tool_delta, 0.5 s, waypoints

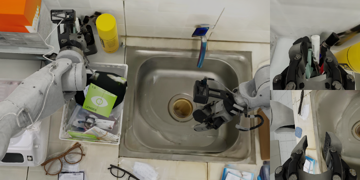R 188 978 141, -70 64 -32, 16 57 80, 38. L -189 991 468, 0 49 87, 100 -4 2, 23. Camera 1118, 0 97 24, 100 0 0

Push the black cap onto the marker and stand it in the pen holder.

R500500501500500500501 L515500453501500500508
